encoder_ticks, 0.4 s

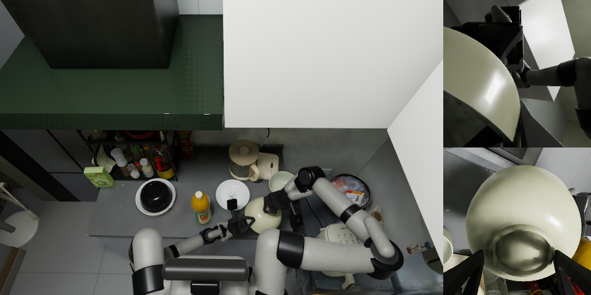R joints -31 93 -24 -136 -67 -73 -8, 290 -218 292, -5 34 -94, -40 85 33, 66. L joints 0 23 -58 -93 77 6 -81, 253 -145 267, -4 -58 82, -43 75 51, 6. Camera -108 -43 1290, 56 2 -83, 1 -100 -2
1692,3102,1772,504,1283,1218,1951,66,2048,2315,1392,992,2925,2117,1132,6

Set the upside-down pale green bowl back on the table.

1695,3091,1775,509,1285,1204,1948,68,2047,2313,1391,988,2926,2116,1130,0
